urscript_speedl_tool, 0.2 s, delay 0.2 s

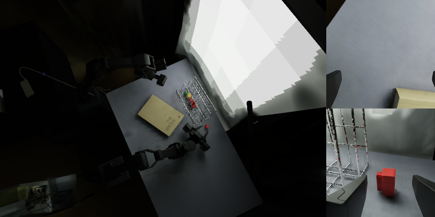R 235 1149 185, 72 24 65, 67 2 -75, 43. L -71 1098 482, 11 99 4, 90 -8 -43, 85. Camera 1193, -1 96 27, 100 1 0

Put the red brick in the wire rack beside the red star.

speedl(in_tool([-0.005, -0.002, 0.016, 0.00, 0.00, 0.00]), a=5) # right
rq_move(139) # right
speedl(in_tool([0.000, 0.000, 0.000, 0.00, 0.00, 0.00]), a=5) # left
rq_move(1) # left
